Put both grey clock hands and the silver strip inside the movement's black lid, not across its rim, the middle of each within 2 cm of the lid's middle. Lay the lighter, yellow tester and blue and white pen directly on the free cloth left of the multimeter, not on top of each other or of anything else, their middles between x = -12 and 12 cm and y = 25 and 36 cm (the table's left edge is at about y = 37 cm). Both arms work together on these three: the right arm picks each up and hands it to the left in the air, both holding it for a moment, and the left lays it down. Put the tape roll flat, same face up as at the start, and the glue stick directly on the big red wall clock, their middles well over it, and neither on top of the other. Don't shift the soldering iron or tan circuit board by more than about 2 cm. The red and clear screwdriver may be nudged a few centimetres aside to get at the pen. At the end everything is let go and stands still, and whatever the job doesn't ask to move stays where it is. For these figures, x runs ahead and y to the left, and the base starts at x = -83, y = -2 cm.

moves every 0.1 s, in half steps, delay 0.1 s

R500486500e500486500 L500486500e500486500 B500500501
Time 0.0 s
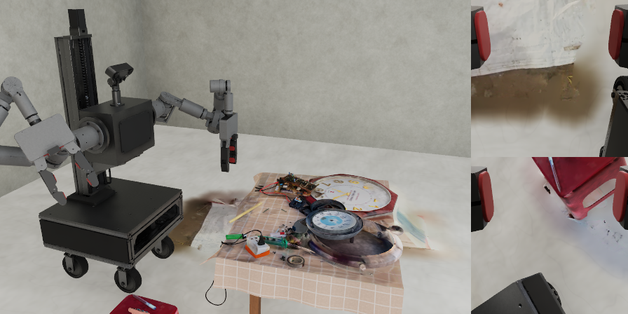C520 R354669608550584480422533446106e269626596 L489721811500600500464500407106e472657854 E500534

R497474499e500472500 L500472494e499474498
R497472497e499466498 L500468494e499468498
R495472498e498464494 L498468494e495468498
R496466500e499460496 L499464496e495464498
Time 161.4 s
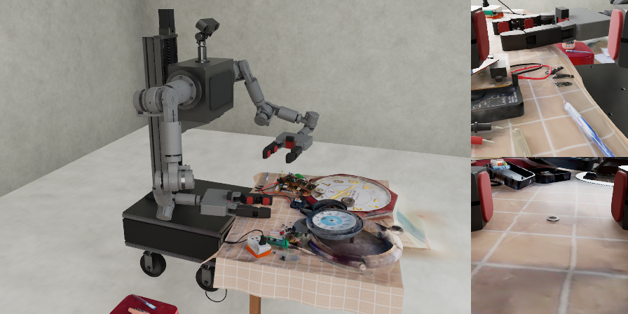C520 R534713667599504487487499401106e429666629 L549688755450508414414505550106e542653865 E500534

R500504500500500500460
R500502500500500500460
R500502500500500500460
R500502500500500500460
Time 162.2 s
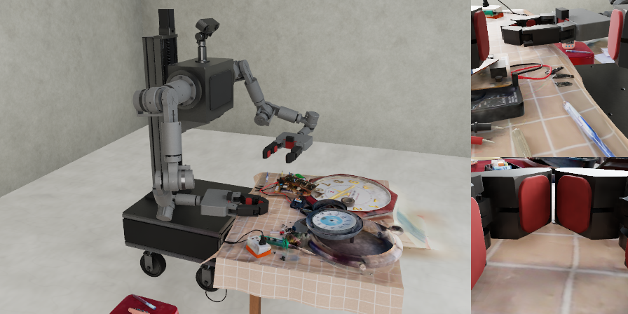C520 R534713667599503487487500401003e429666630 L549688755450508414414505550106e542653865 E500534

R500502500500500500505
R500500500500500500506
R500488500500500500505
R500476500
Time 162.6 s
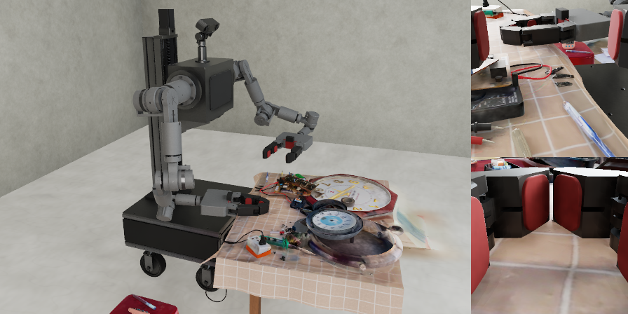C520 R534713668599504487487500401003e429666629 L549688755450508414414505550106e542653865 E500534

R500460500
R500452500
R501472497
R501492497
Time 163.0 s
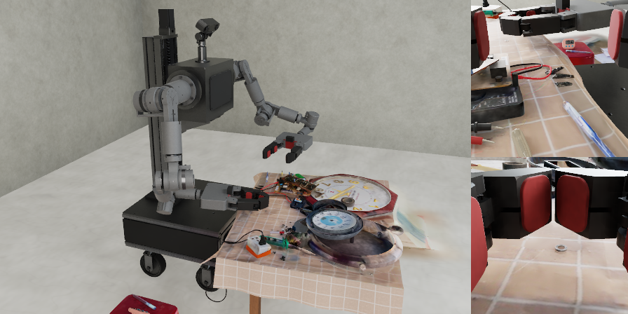C520 R534706668599504487487501401003e430665626 L549688755450508414414505550106e542653865 E500534

hold
hold
hold
hold
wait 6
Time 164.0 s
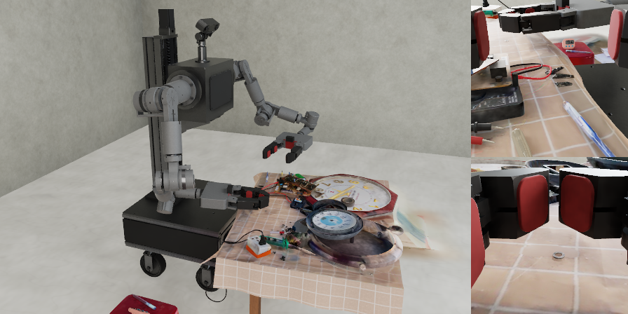C520 R534705668599504487487501401003e430665625 L549688755450508414414505550106e542653865 E500534

hold
hold
hold
hold
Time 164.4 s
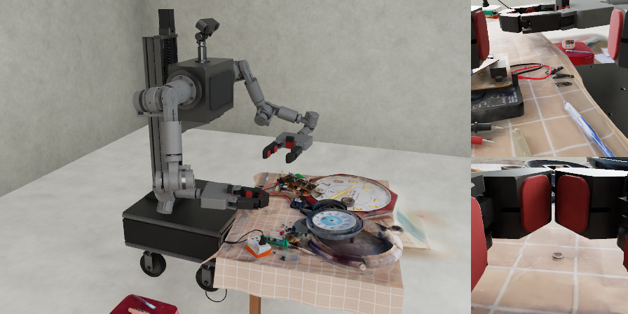C520 R534705668599504487487501401003e430665625 L549688755450508414414505550106e542653865 E500534

hold
hold
hold
hold
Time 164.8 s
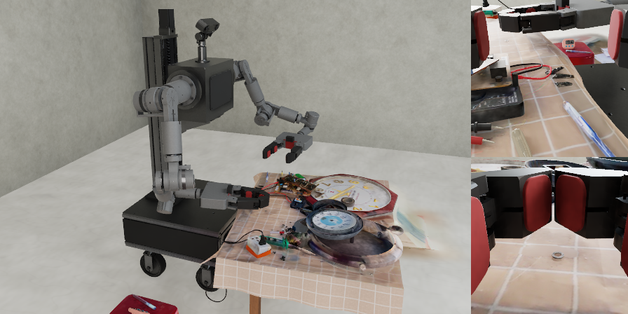C520 R534705668599504487487501401005e430665625 L549688755450508414414505550106e542653865 E500534

hold
hold
hold
hold
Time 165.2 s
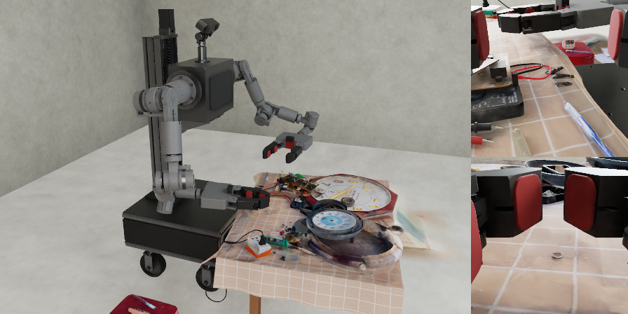C520 R534705668599504487487501401009e430665625 L549688755450508414414505550106e542653865 E500534

hold
hold
hold
hold
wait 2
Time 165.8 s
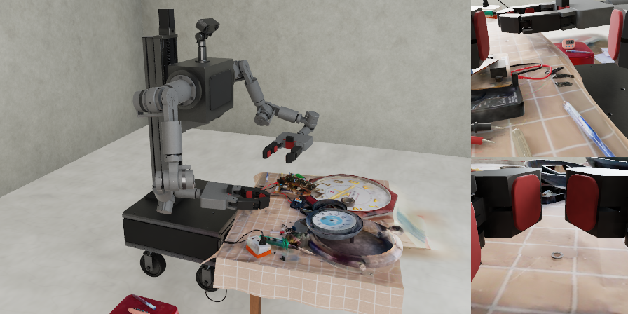C520 R534705667599504487487501401006e430665625 L549688755450508414414505550106e542653865 E500534

hold
hold
hold
hold
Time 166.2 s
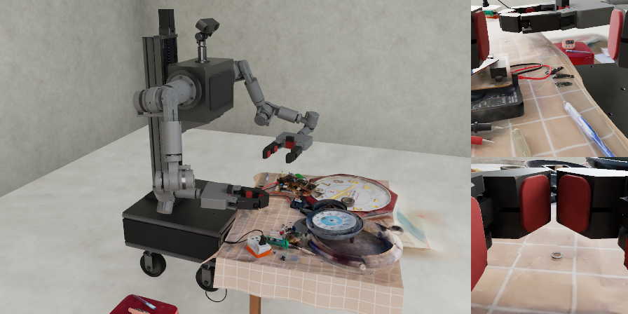C520 R534705667599504487487501401003e430665625 L549688755450508414414505550106e542653865 E500534

hold
hold
hold
hold
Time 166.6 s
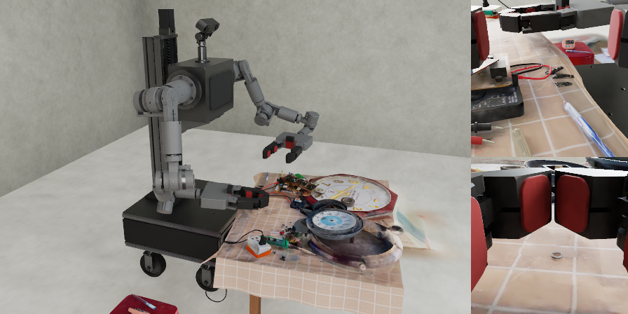C520 R534705667599504487487501401003e430665625 L549688755450508414414505550106e542653865 E500534

hold
hold
hold
hold
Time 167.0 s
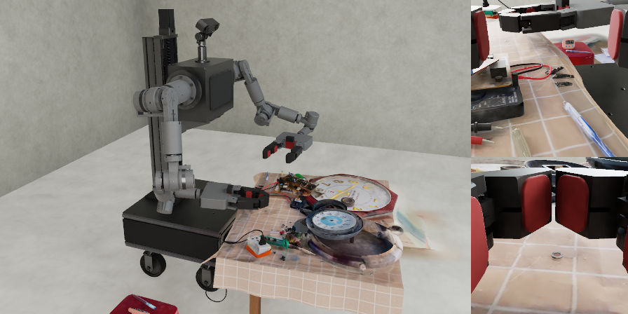C520 R534705667599504487487501401005e430665625 L549688755450508414414505550106e542653865 E500534

hold
hold
hold
hold
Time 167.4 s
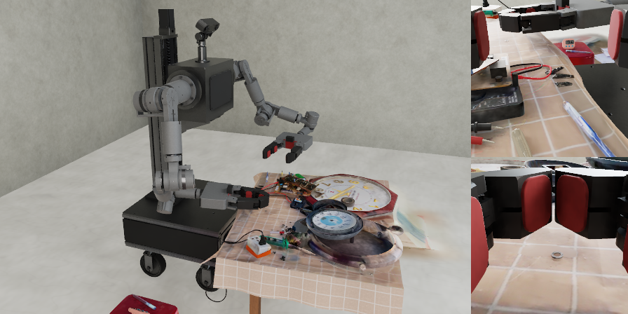C520 R534705667599504487487501401005e430665625 L549688755450508414414505550106e542653865 E500534

hold
hold
hold
hold
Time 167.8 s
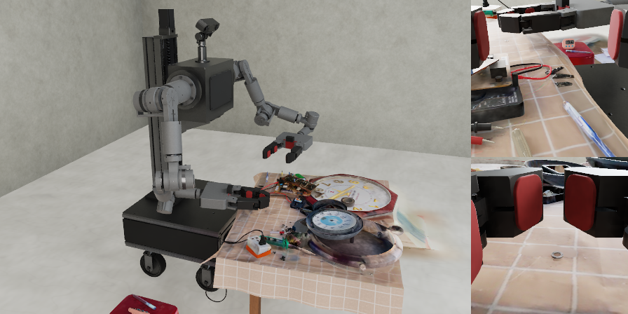C520 R534705667599504487487501401007e430665625 L549688755450508414414505550106e542653865 E500534

hold
hold
hold
hold
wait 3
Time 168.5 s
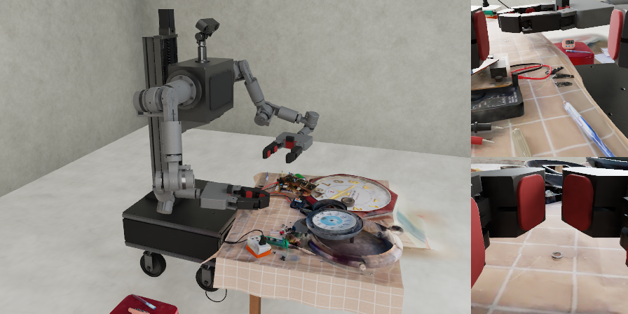C520 R534705668599504487487501401006e430665625 L549688755450508414414505550106e542653865 E500534

hold
hold
hold
hold
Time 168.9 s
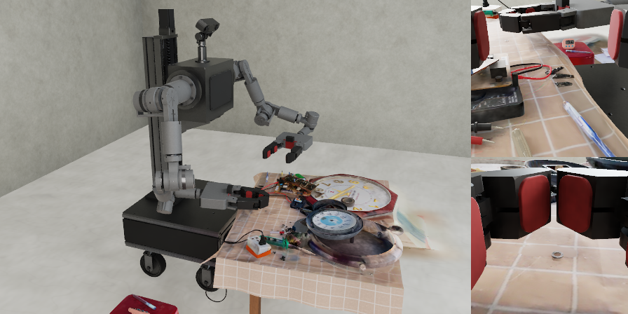C520 R534705668599504487487501401003e430665625 L549688755450508414414505550106e542653865 E500534

hold
hold
hold
hold
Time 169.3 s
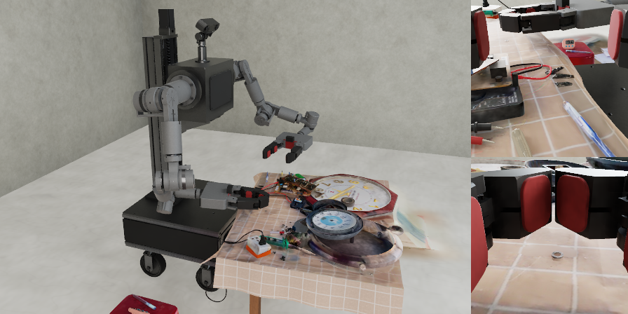C520 R534705668599504487487501401003e430665625 L549688755450508414414505550106e542653865 E500534

hold
hold
hold
hold
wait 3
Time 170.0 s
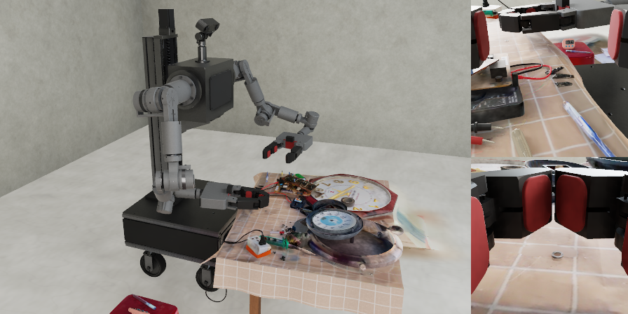C520 R534705668599504487487501401003e430665625 L549688755450508414414505550106e542653865 E500534

hold
hold
hold
hold
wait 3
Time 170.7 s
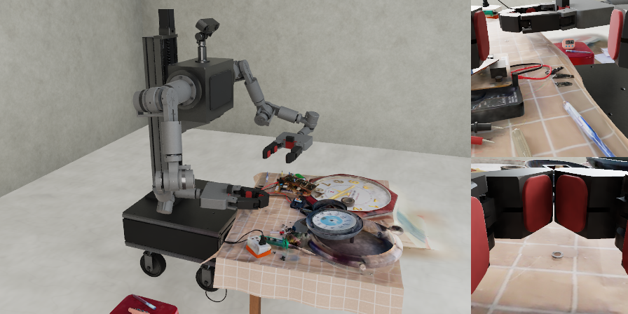C520 R534705668599504487487501401004e430665625 L549688755450508414414505550106e542653865 E500534

hold
hold
hold
hold
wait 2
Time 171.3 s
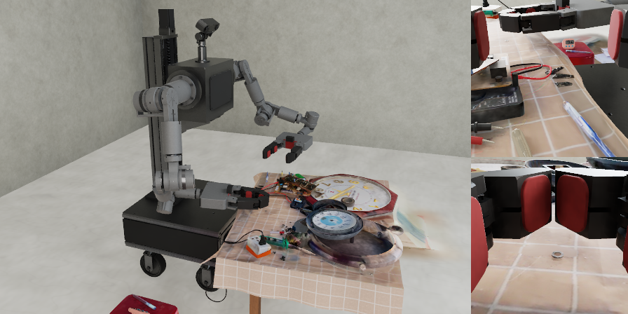C520 R534705668599504487487501401003e430665625 L549688755450508414414505550106e542653865 E500534

hold
hold
hold
hold
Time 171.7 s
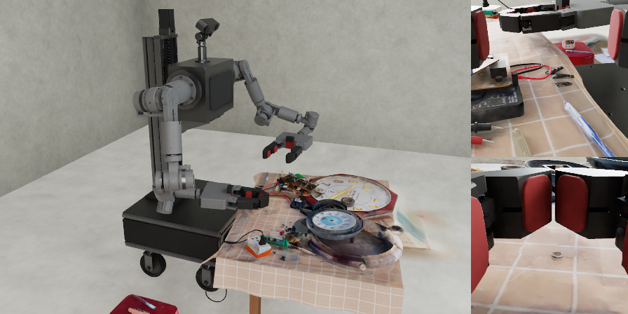C520 R534705668599504487487501401005e430665625 L549688755450508414414505550106e542653865 E500534

hold
hold
hold
hold
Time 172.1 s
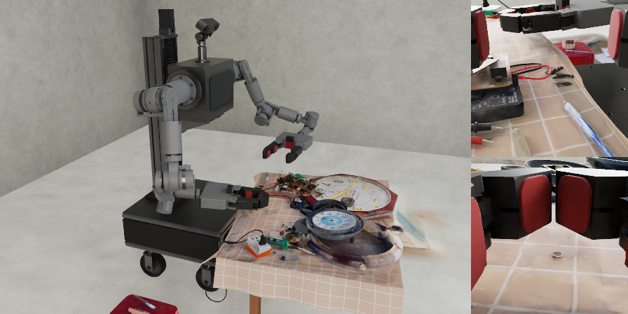C520 R534705668599504487487501401003e430665625 L549688755450508414414505550106e542653865 E500534

hold
hold
hold
R498500501498490505496
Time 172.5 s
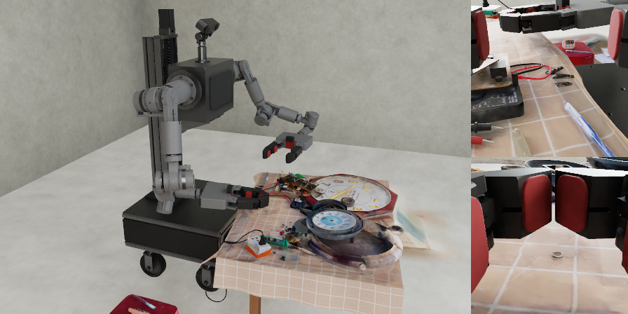C520 R534705668599504487487501401004e430664624 L549688755450508414414505550106e542653865 E500534

R496500501497480508500
R496500501494468513500
R496500501491460516499
R495498498489456517500
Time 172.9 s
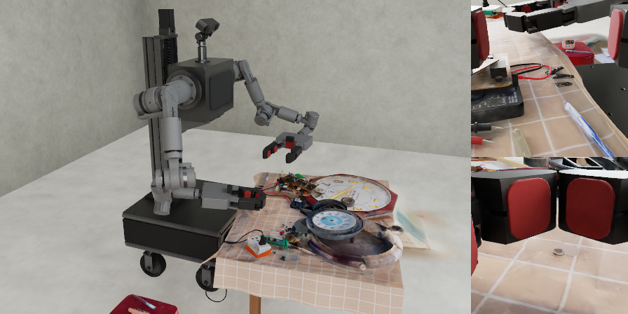C520 R533705668599511505505497400001e434654609 L549688755450508414414505550106e542653865 E500534

R495498498489456517500
R497500499489456517500
R497498499489454517500
R496498500489454517500
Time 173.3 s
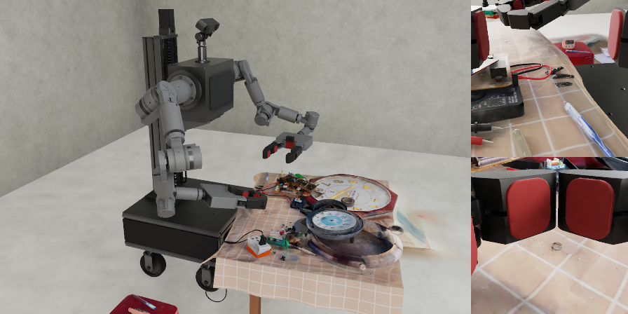C520 R532706669590525536539492408001e443627587 L549688755450508414414505550106e542653865 E500534

R497498499488456518500
R499498498488456518500
R500496500489454515500
R497496503489454515500
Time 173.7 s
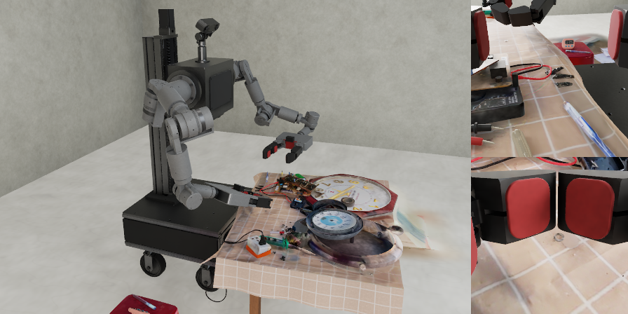C520 R530706669569540560568494426001e454597582 L549688755450508414414505551106e542653865 E500534

R496496506489456515500
R498496505492466512500
R500498504495476509500
R497500503499488503500
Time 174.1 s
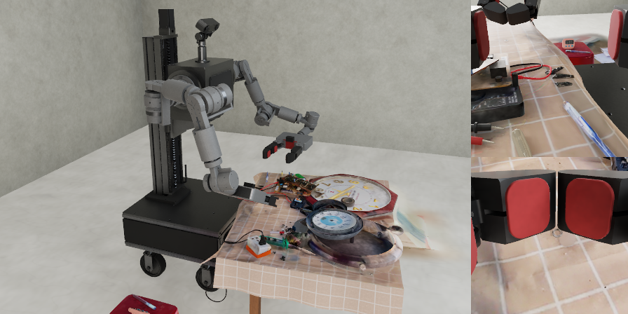C520 R531706669546551573585497448001e471583591 L549688755450508414414505550106e542653865 E500534

hold
hold
hold
hold
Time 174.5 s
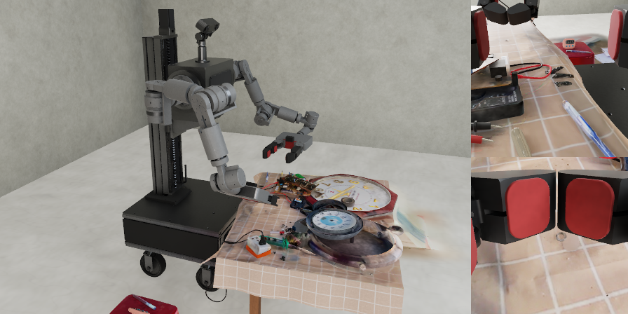C520 R531706670543551574587498451001e474583594 L549688756450508414414505550106e542653865 E500534

R504520511501502502500
R509542522503502503500
R506542515
R504534509
R501526504
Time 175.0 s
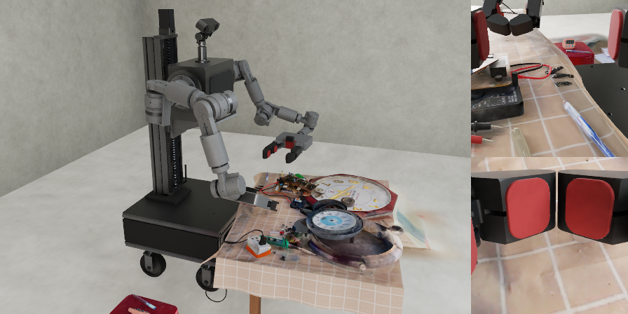C520 R531713672543551575587500450001e476589594 L549688756450508414414505550106e542653865 E500534

R499518503
R500510489
R500504478
R506500470499502503500
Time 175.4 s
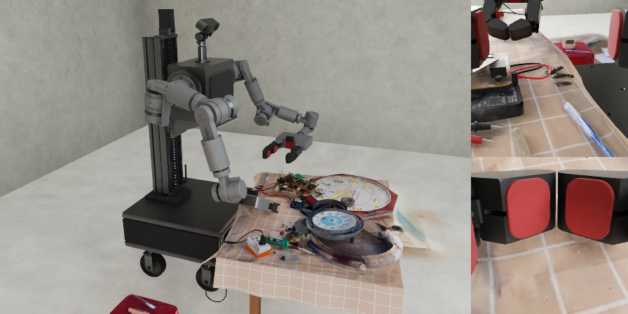C520 R532715673543550575587499451001e476593595 L549688756450508414414505550106e542653865 E500534

R510500464
R512502459496502501500
R513502456
R515502456
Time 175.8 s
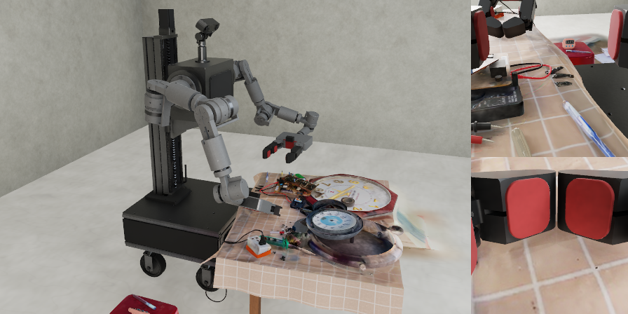C520 R534715666543551574587500450001e476592594 L549688756450508414414505550106e542653865 E500534

R514502458497502503500
R512502459
R513502456e491502493
R514502458496502501500
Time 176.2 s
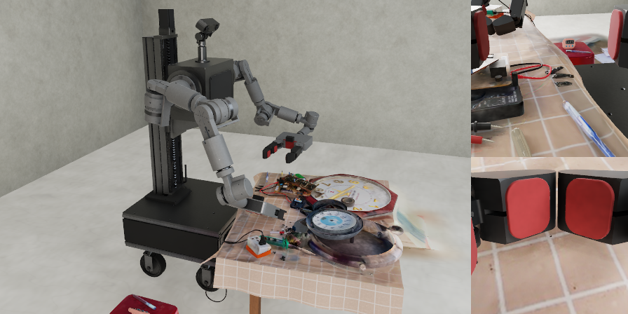C520 R537715657543553573586500449001e476592594 L549688756450508414414505550106e542653865 E500534

R512502459
R515502456496502501500
R515502456
R510502464
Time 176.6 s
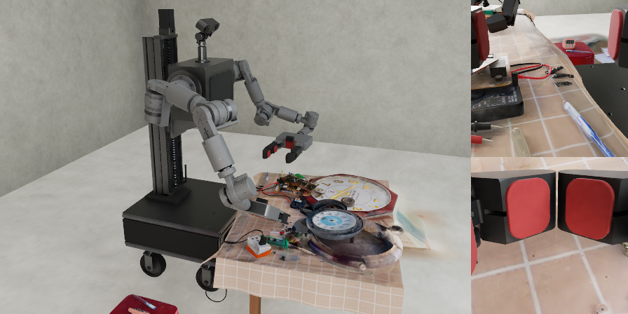C520 R541715647544555571585500448001e475594593 L549688756450508414414505550106e542653865 E500534

R507502474
R506502476
R505502479
R501490487
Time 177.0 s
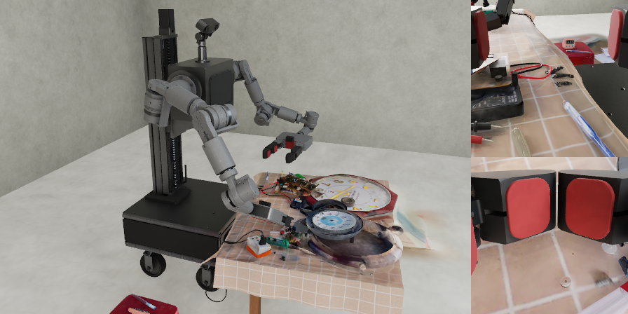C520 R543715641544555571585500448001e474596593 L549688756450508414414505550106e542653865 E500534

R500478496
R499468496
R498460494
R499460492
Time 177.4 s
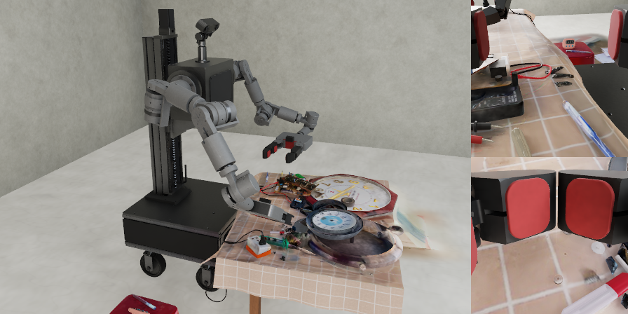C520 R543711639543556571585500448001e474593592 L549688756450508414414505550106e542653865 E500534

R497460493
R499478496
R501494497
hold
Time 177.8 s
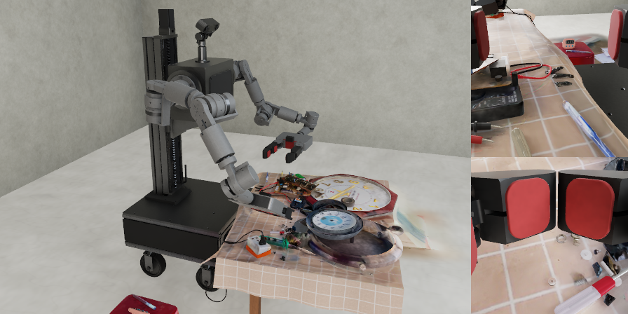C520 R543705638544556570585499448001e473587592 L549688756450508414414505550106e542653865 E500534

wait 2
R506510521497500503500
R515520544493498505500
R521526554491496505500
R523528560493496505500
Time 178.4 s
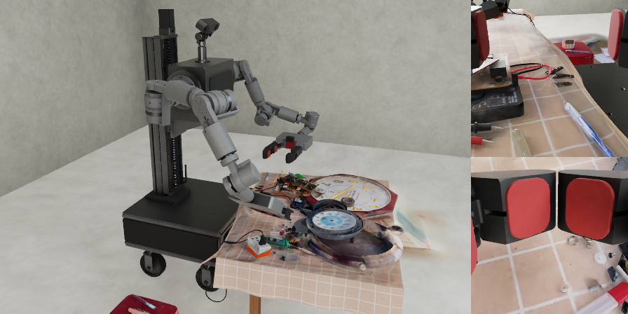C520 R542708642541560569585501448001e475585594 L549688755450508414414505550106e542653865 E500534

R516526541494498502500
R507524523
R504524511
R501526504
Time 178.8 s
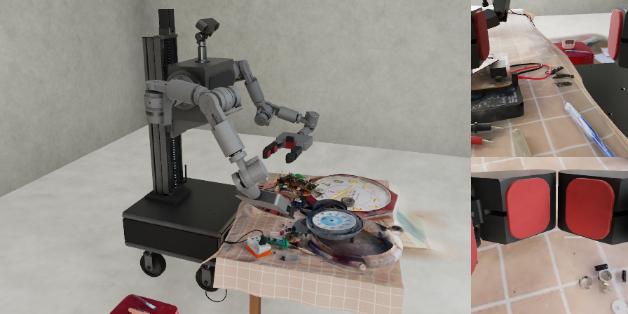C520 R546713651540562568586501449001e480584599 L549688755450508414414505550106e542653865 E500534

R500520500
R500512500
R496506491
R493504483
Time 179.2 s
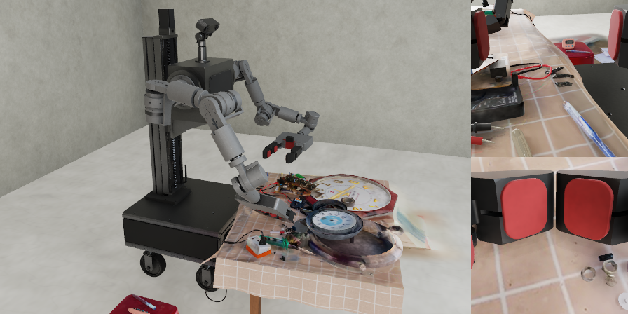C520 R546716651540562568586501449001e480588599 L549688755450508414414505550106e542653865 E500534

R495502481
R495500481
R494500479
R492502480
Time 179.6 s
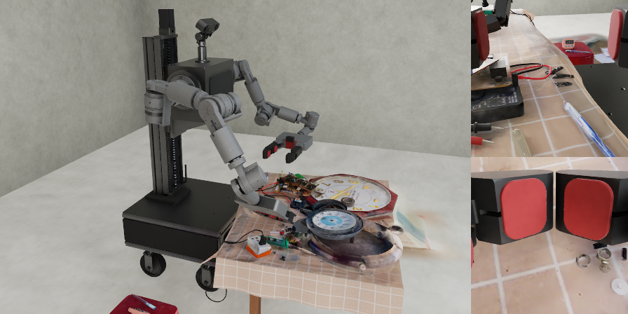C520 R545716648540561568586500449001e479588598 L549688755450508414414505550106e542653865 E500534

R496486491
R500470500
R503464501
R503466503
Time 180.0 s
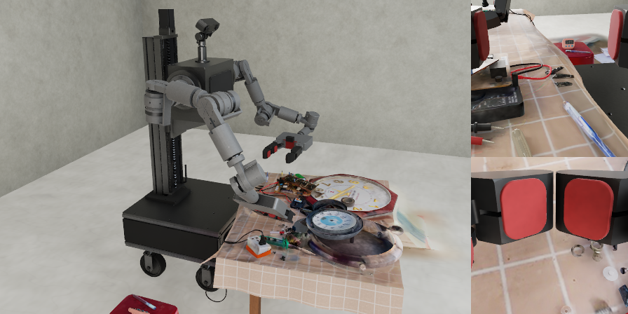C520 R544713646540562568586500450001e479585598 L549688755450508414414505550106e542653865 E500534

R517466528490498506540
R531466552479496512540
R545462577470496516540
R556460588464496517540e545378663
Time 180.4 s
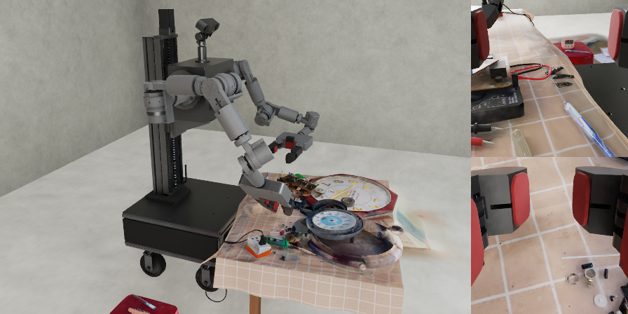C520 R547707650536569563587500450046e482572605 L549688755450508414414505551106e543653864 E500534

R554478588464496518540e540420673
R546496583469496519534
R539504573474494517528
R534508560477494513509
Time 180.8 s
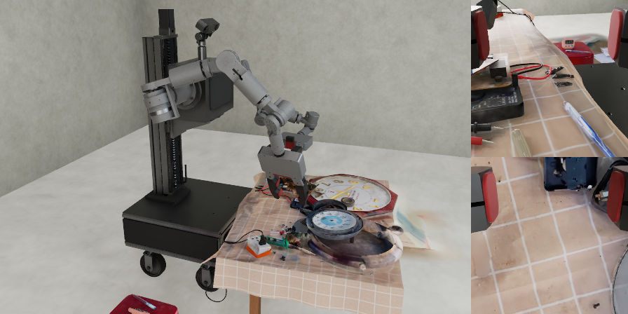C520 R559702671522588543587501452103e492555641 L549688755450508414414505550106e542653865 E500534

R515506539486496508500
R503502507
hold
hold
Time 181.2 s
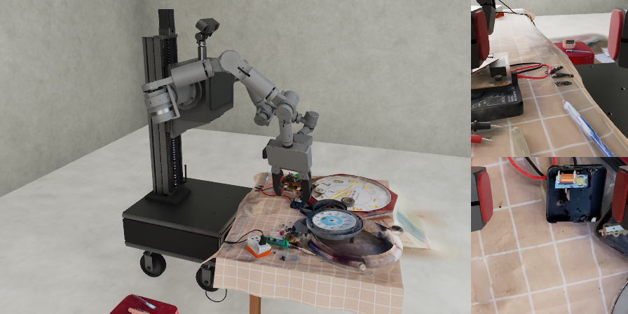C520 R562703678517592536589502454106e494557652 L549688756450508414414505550106e542653865 E500534

hold
hold
R506512498501508502500
R514522497503514501500
R510522498502510499500
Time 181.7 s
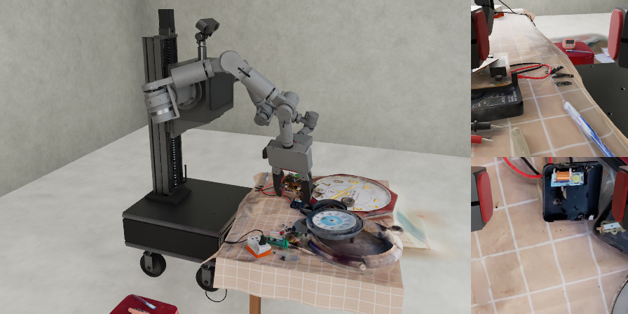C520 R563705678518592535587502451106e494557652 L549688756450508414414505550106e542653865 E500534

R506518500500506500500
R503516501e500508478
R500516500e500506472
R501510497
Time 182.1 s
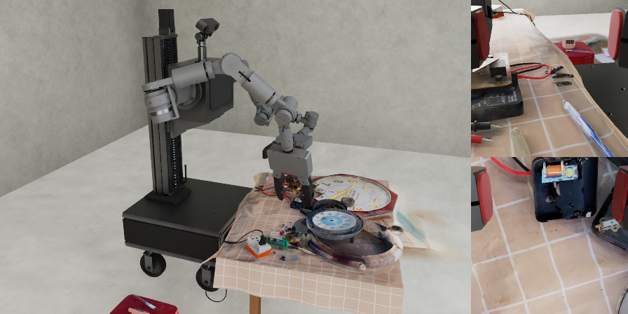C520 R565709677519592535585503447106e495559650 L549688756450508414414505550106e542653865 E500534

R502508499
R500504500
hold
hold
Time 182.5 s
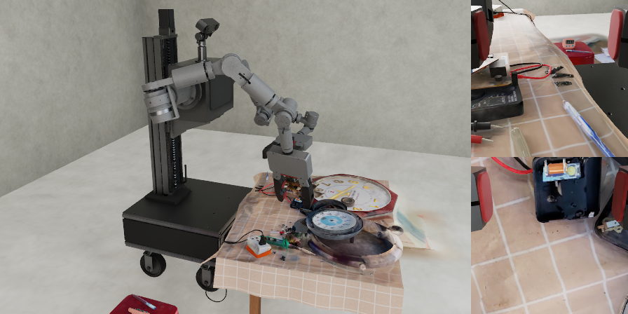C520 R564710677519592535585503447106e495560648 L549688756450508414414505550106e542653865 E500534

hold
R501500497
R500502496
R499502492
R498502488e496502474
R498500490e497502471
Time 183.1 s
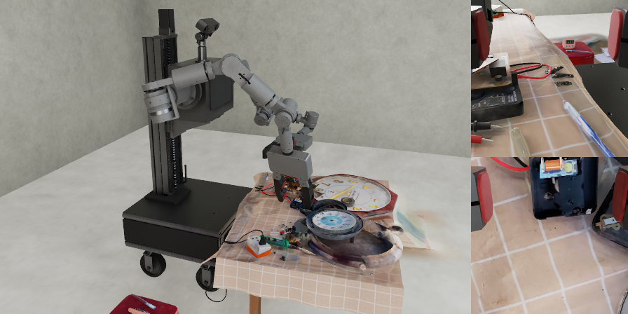C520 R564710676519592535584503447106e495560648 L549688756450508414414505550106e542653865 E500534

R502498489
R500500489
R499500492
R500496496
